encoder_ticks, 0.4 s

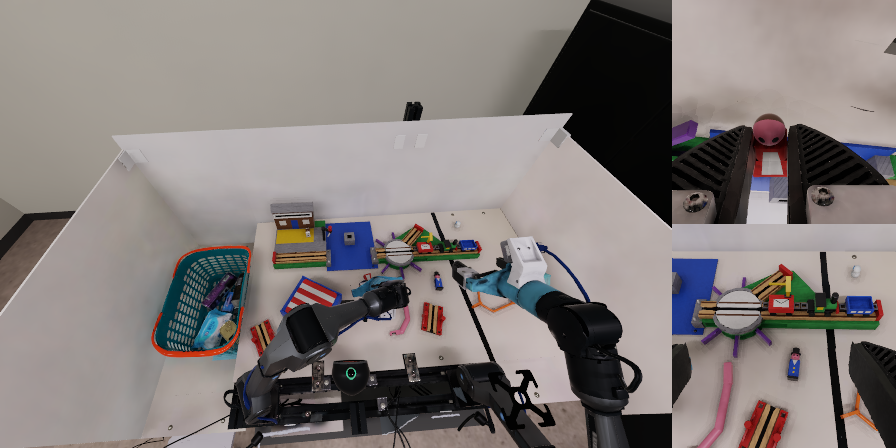R joints 0 41 -67 0 71 0, 206 -281 325, 77 2 -64, 3 -100 0, 93. L joints -66 121 -90 36 62 87, 307 -57 50, 53 12 -84, -20 98 1, 18. Camera -68 77 866, 62 -3 -79, -7 -100 -1
2049,2516,1281,2050,2850,2053,93,1299,3427,1022,2461,2756,3042,18

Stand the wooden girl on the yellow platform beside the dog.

2049,2516,1281,2050,2850,2053,93,1311,3407,1041,2461,2741,3011,3
